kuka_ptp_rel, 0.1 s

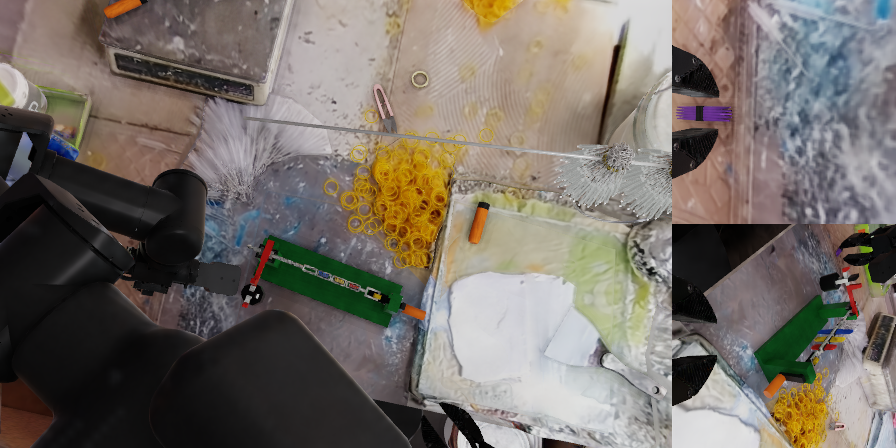R joints 29 -58 27 -91 -9 -28 31, 152 -194 110, 17 80 -57, 98 -21 0, 29. L joints 0 56 -62 -114 62 82 39, 2 345 35, -19 32 -93, -85 -53 0, 29. Camera 144 18 1229, 12 11 -99, 67 -74 0

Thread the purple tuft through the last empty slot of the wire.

R: GRIP(29.7)
L: PTP_REL {A1 -0.24, A2 -0.08, A3 -0.58, A4 0.47, A5 -0.78, A6 -0.44, A7 -0.66}
L: GRIP(30.0)
